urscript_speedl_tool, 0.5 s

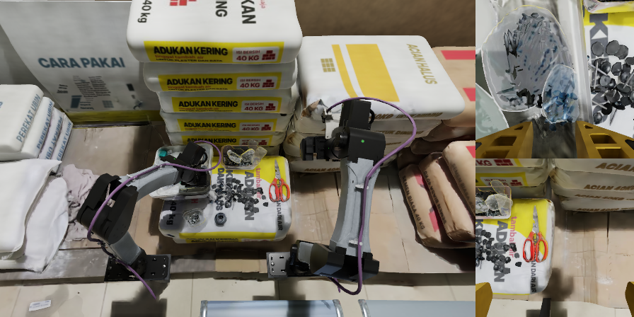R 263 654 392, 0 88 47, 100 -2 3, 93. L -119 928 410, 26 94 23, 97 -24 -8, 26. Camera 1036, 2 88 48, 100 -2 0

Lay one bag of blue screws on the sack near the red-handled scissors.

speedl(in_tool([0.000, 0.000, 0.000, 0.00, 0.00, 0.00]), a=5) # right
rq_move(0) # right
speedl(in_tool([-0.007, -0.006, 0.014, 0.02, -0.02, -0.02]), a=5) # left
rq_move(181) # left
